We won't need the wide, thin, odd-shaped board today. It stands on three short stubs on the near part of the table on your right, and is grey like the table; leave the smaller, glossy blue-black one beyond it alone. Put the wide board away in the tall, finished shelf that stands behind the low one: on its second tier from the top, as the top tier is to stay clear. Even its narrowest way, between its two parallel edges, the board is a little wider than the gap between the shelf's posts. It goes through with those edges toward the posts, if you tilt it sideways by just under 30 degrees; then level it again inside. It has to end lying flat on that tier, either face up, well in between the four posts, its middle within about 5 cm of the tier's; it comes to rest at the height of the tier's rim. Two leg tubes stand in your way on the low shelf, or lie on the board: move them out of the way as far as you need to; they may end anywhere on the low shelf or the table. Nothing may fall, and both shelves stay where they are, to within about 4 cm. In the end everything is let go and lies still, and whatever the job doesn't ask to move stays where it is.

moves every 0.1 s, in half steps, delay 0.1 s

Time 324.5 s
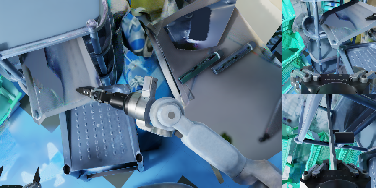C572 R450759336412534533540590514017e589756262 L411765281500558582600502498103e458728142

R484498556e484486552
R485500558502502498490e488482553
R480504564
R482500554
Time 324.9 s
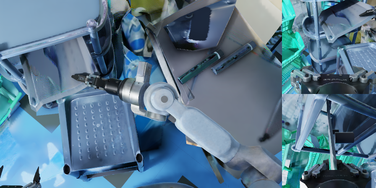C572 R446759348412535533541590515017e585754271 L411765281500558582600502498103e458728142

R485500550
R481500558502502500490e485478550
R480494564e486472554
R483496560
